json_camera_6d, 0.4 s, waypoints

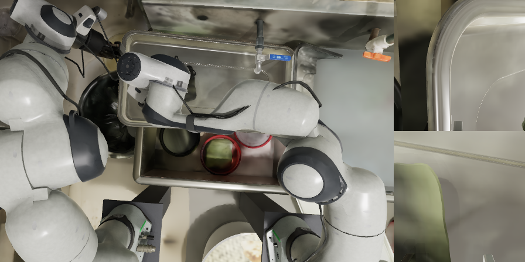R -107 -183 939, 15 -8 99, -98 11 16, 55. L -262 -270 912, 58 15 80, 81 1 -59, 16. Camera 1222, 0 -5 -100
{"right": {"position": [-0.107, -0.183, 0.939], "rotation": [0.118, 0.991, 0.060, -0.982, 0.108, 0.158], "gripper": 0.055}, "left": {"position": [-0.262, -0.270, 0.912], "rotation": [0.099, -0.989, 0.113, 0.809, 0.014, -0.587], "gripper": 0.016}}

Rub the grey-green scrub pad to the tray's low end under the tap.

{"right": {"position": [-0.029, -0.176, 0.951], "rotation": [0.065, 0.985, 0.158, -0.983, 0.037, 0.178], "gripper": 0.055}, "left": {"position": [-0.262, -0.270, 0.912], "rotation": [0.098, -0.988, 0.115, 0.804, 0.010, -0.595], "gripper": 0.000}}
